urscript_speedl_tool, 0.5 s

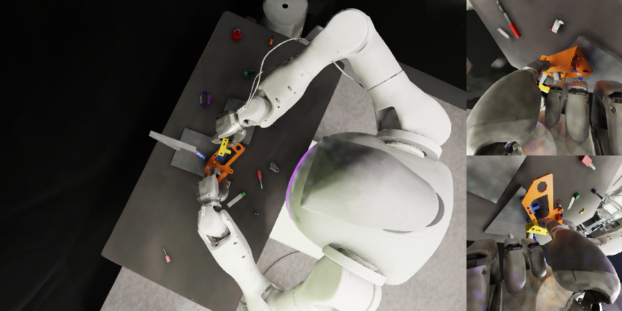R -32 972 142, -11 94 -33, 95 0 -31, 20, tips -50 -73 198, -48 -99 197, -29 -70 100, -9 -76 95, 8 -85 85. L -42 1004 14, 34 88 34, -71 1 70, 14, tips -43 85 191, -41 107 191, -23 78 97, -4 79 90, 17 85 83. Camera 1089, 0 100 9, 100 0 0

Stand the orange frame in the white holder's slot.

speedl(in_tool([0.000, -0.001, 0.014, 0.00, 0.00, 0.00]), a=5) # right
rq_move(255) # right
set_thumb([0.000, 0.000, 0.000]) # right
set_index([0.000, 0.000, 0.000]) # right
set_middle([0.000, 0.000, 0.000]) # right
set_ring([0.000, 0.000, 0.000]) # right
set_little([0.000, 0.000, 0.000]) # right
speedl(in_tool([0.000, 0.000, 0.000, 0.00, 0.00, 0.00]), a=5) # left
rq_move(255) # left
set_thumb([0.000, 0.000, 0.000]) # left
set_index([0.000, 0.000, 0.000]) # left
set_middle([0.000, 0.000, 0.000]) # left
set_ring([0.000, 0.000, 0.000]) # left
set_little([0.000, 0.000, 0.000]) # left
